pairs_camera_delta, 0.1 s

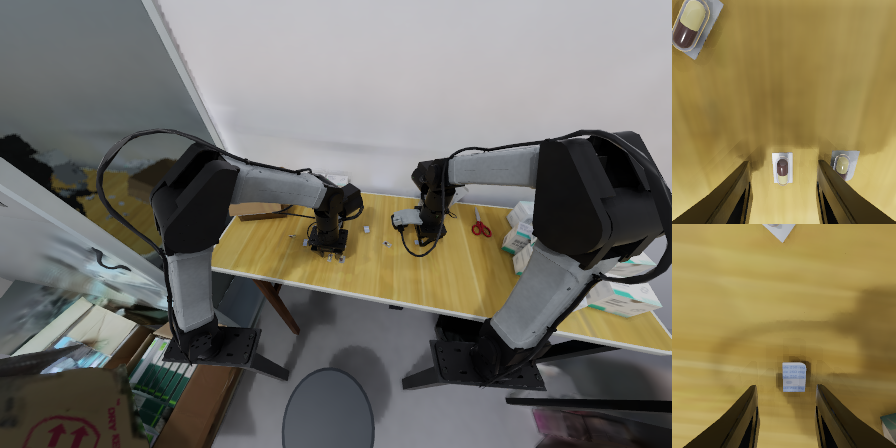R 261 44 631, 4 67 74, 6 -74 67, 38. L -18 93 630, 3 67 75, 98 12 -15, 43. Camera 553, -4 -65 -76

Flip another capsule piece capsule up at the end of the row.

R: position x=+0 y=+0 z=+0 rotation rx=-0.1 ry=+0.0 rz=+0.0 grip=+1 | L: position x=-2 y=-16 z=-19 rotation rx=+0.5 ry=+0.0 rz=-0.3 grip=+1
